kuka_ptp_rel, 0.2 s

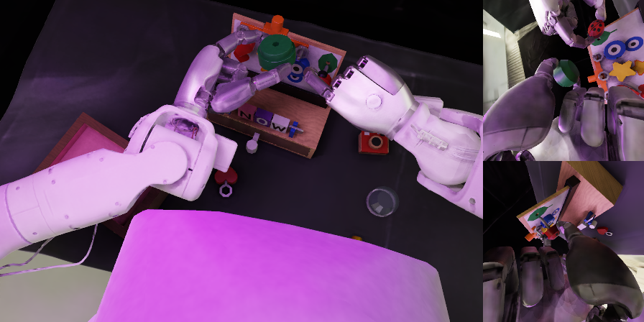R joints 104 -37 -47 90 -134 -45 -20, 507 -40 174, 58 43 -69, -32 -66 -68, 28, tips -48 -77 198, -45 -113 197, -26 -77 97, -6 -78 92, 12 -86 82. L joints 40 -46 29 112 -58 -48 -20, 491 39 246, 48 -87 -11, 79 48 -37, 52, tips -52 67 197, -52 134 198, -27 81 94, -5 83 90, 13 89 80. Camera 174 24 794, 27 6 -96, 21 -98 0

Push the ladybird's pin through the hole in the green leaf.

R: PTP_REL {A1 -1.23, A2 -0.43, A3 1.77, A4 -0.78, A5 -0.06, A6 0.43, A7 1.37}
R: GRIP(0.6)
L: GRIP(7.2)
